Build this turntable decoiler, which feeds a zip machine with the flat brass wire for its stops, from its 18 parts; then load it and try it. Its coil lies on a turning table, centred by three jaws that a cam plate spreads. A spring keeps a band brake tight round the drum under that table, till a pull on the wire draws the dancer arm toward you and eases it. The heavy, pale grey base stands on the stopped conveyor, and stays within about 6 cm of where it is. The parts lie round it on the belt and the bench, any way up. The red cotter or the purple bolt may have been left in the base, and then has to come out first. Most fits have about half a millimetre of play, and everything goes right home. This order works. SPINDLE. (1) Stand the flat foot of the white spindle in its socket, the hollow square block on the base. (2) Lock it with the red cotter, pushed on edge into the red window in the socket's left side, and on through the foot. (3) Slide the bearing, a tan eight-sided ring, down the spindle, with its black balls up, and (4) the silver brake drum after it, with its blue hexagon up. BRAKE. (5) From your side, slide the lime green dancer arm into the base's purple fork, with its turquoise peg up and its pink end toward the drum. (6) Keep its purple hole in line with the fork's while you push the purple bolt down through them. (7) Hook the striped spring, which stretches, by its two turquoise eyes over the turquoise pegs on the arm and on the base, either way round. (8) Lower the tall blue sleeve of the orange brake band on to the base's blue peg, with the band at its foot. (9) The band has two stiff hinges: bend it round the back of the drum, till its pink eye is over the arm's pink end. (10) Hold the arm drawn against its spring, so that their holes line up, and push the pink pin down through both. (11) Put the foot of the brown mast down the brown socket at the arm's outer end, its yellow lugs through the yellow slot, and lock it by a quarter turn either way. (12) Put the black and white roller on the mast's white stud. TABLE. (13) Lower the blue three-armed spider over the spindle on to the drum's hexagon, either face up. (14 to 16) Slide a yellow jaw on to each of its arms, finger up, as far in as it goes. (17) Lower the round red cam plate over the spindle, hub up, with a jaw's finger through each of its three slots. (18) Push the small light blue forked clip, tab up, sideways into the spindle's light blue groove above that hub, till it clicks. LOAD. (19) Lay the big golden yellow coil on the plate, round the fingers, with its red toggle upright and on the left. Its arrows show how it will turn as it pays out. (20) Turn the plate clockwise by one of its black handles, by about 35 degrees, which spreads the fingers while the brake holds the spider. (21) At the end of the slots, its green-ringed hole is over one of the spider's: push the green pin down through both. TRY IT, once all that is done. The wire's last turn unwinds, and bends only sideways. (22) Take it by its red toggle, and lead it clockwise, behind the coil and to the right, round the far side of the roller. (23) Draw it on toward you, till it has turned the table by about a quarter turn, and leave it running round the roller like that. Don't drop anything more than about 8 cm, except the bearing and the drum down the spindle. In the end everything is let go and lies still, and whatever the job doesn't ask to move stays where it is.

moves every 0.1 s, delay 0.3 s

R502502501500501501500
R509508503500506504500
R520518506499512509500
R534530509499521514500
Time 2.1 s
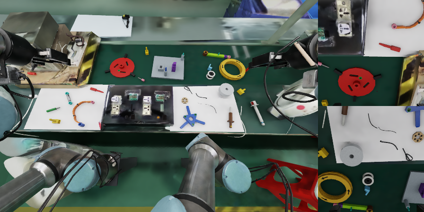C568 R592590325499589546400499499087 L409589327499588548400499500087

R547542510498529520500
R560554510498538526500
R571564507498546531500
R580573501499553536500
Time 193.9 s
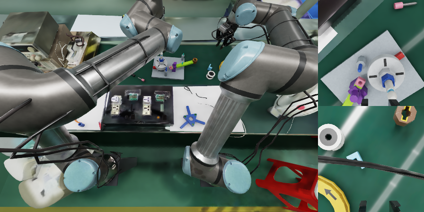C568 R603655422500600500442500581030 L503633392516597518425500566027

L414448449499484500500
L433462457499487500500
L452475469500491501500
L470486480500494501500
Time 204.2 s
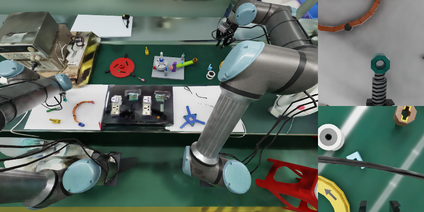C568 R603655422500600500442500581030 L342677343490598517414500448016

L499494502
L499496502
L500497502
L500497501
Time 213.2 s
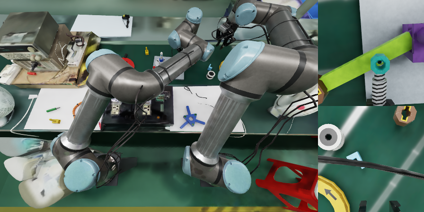C568 R603655422500600500442500581030 L546672419503598520401500516016

L500502499
L500502498
L500502499
L499501500
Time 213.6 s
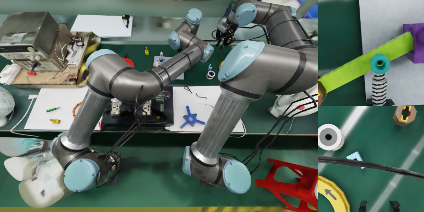C568 R603655422500600500442500581030 L546673419503598520401500516016

L500501501
L501501501
L501501500
L501501499
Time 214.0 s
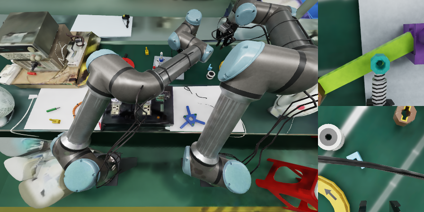C568 R603655422500600500442500581030 L545674419503598521401500516016

L501501499
L500501498
L500501499
L500501500
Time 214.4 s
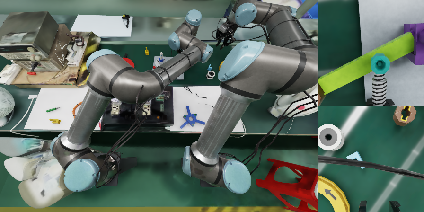C568 R603655422500600500442500581030 L545674419503598520401500516016

L500500500
L500500500
L500501500
L501502500
L501503499
L501504499
L501504499
L500504499
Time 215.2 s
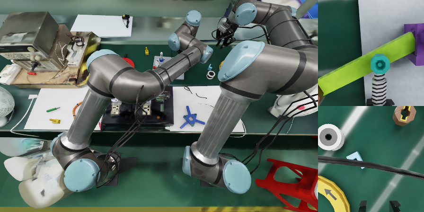C568 R603655422500600500442500581030 L545675419503598520401500516016

L500504500
L500504500
L500504500
L500504500
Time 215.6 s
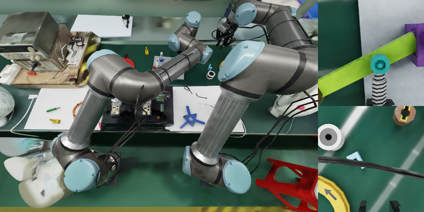C568 R603655422500600500442500581030 L545676419504598520401500516016

L501504499
L501503499
L501503499
L500502500
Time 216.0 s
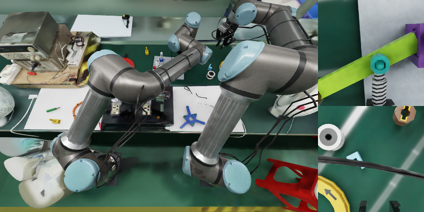C568 R603655422500600500442500581030 L545677419503598520401500516016

L500501500
hold
hold
hold
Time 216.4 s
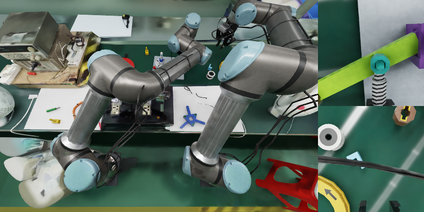C568 R603655422500600500442500581030 L545677419504598520401500516016

L501500499500500500514
L501500499500500500508
L500500500500500500508
L500500500500500500508
L500500500500500500507
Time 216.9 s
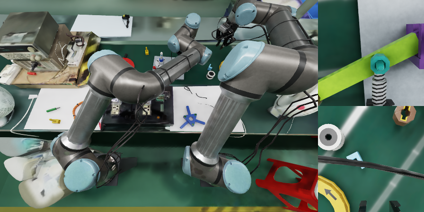C568 R603655422500600500442500581030 L545678419503598520401500516016

L500500500
hold
hold
hold
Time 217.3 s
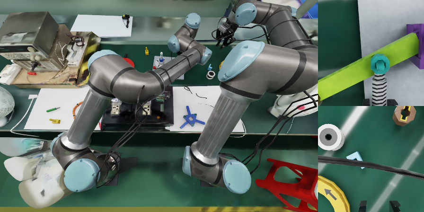C568 R603655422500600500442500581030 L546678419503598520401500516023

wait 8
L500494500
L500488500
L500482500
L501479500
L501475501
L501473501
L501475501
